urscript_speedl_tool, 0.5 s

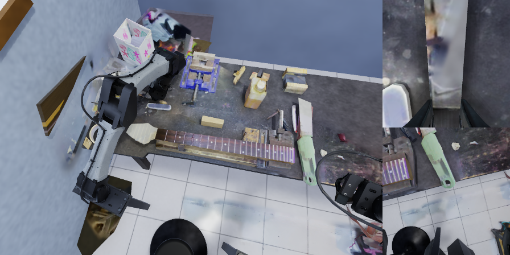R 392 498 57, 22 87 44, 91 -2 -41, 98. L -159 789 496, -40 92 3, 22 7 97, 24. Camera 804, 0 92 40, 100 0 0

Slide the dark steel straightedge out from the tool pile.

speedl(in_tool([0.000, 0.000, 0.000, 0.00, 0.00, 0.00]), a=5) # right
rq_move(0) # right
speedl(in_tool([-0.011, 0.007, 0.004, -0.05, -0.03, 0.00]), a=5) # left
rq_move(211) # left
